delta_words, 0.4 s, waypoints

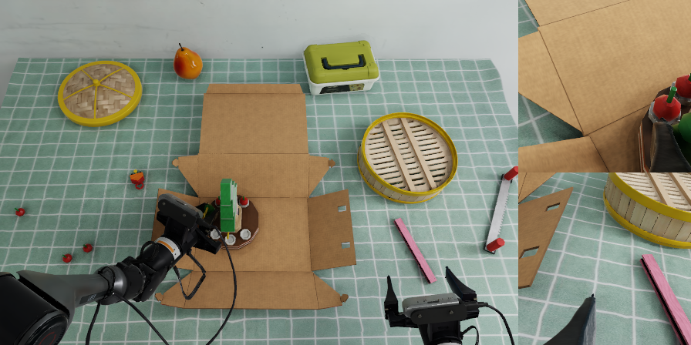R 297 739 172, 1 39 92, 97 -21 8, 100. L -108 785 326, 46 47 76, 86 -1 -51, 22. Camera 851, 0 88 47, 100 0 0

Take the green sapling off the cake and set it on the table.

R right 0 L up 25 near 1 close 7
